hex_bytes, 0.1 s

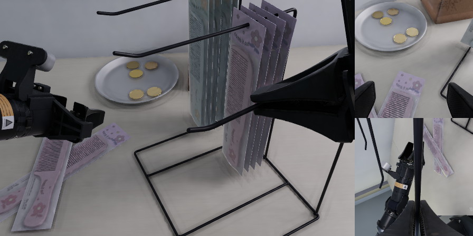R 72 167 191, -77 46 44, 27 86 -43, 4. L -172 326 363, 40 58 71, 88 -2 -47, 73. Camera 450, -3 69 72, 100 4 0

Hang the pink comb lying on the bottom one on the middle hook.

800800800800800800FFF7A97907FF87574E799420
